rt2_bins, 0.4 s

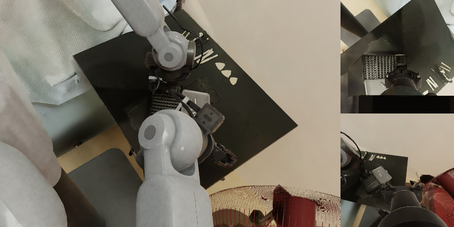R 407 -205 175, 53 10 -84, 18 -98 -1, 89. L 470 72 16, 12 18 -98, 63 75 21, 2. Camera 123 -398 850, 30 42 -86, 82 -57 1

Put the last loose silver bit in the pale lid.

0 128 128 128 128 128 128 0 130 125 133 128 129 128 232
